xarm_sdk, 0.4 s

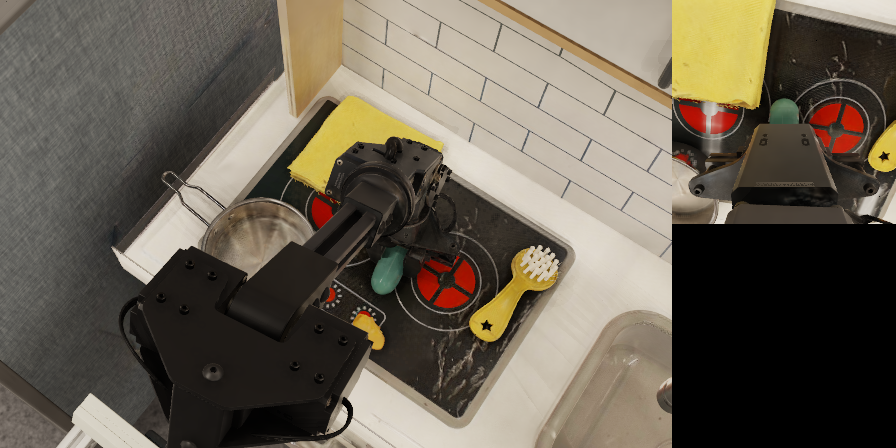R 326 60 19, -1 -1 -100, 22 -97 1, 23. Camera 59 -80 765, 31 24 -92, 61 -79 0
arm.set_servo_cartesian([325.7, 60.1, 19.2, 179.6, 0.5, 13.0])
arm.set_gripper_position(349)

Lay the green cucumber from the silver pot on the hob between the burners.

arm.set_servo_cartesian([324.8, 59.5, 13.1, 179.6, 1.1, 12.5])
arm.set_gripper_position(549)
